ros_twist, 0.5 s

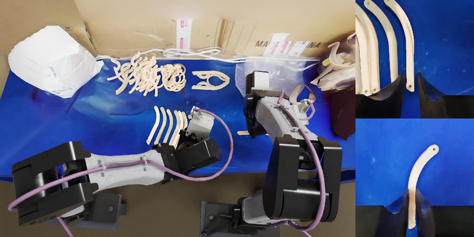R 268 -283 17, 5 -50 -87, -99 -15 3, 8. L 195 -81 19, 60 -26 -75, -33 -94 6, 19. Camera 11 -41 815, 33 2 -94, 8 -100 1

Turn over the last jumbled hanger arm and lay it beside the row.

right_twist: {linear: {x: 0.017, y: 0.006, z: 0.091}, angular: {x: 0.04, y: -0.11, z: -0.01}}
right_gripper: {position: 0.000}
left_twist: {linear: {x: 0.010, y: -0.014, z: 0.090}, angular: {x: -0.09, y: 0.01, z: 0.01}}
left_gripper: {position: 0.018}
